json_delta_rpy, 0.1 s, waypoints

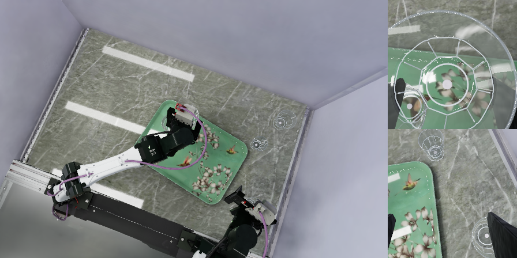R 269 -369 286, 86 -26 -44, -31 -95 -6, 86. L 460 -77 183, 87 -9 -49, -8 -100 5, 77. Camera 281 -163 1121, 16 6 -99, 35 -94 0

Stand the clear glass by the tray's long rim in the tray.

{"right": {"position": {"x": 0.1, "y": 0.0, "z": 0.1}}, "left": {"position": {"x": -24.7, "y": -30.9, "z": -32.2}, "rotation": {"roll": 3.3, "pitch": 2.2, "yaw": 1.6}, "grip": 0.41}}
